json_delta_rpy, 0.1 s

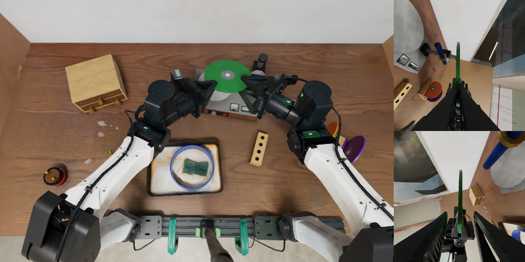R 383 -92 270, 64 75 -17, -25 0 -97, 46. L 386 -7 270, 64 -75 -17, 26 0 97, 5. Camera 64 35 786, 34 0 -94, 0 -100 0

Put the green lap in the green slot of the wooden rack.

{"right": {"position": {"x": -0.3, "y": 0.7, "z": -0.6}, "rotation": {"roll": 0.0, "pitch": 0.2, "yaw": -0.1}, "grip": 0.52}, "left": {"grip": 0.00}}
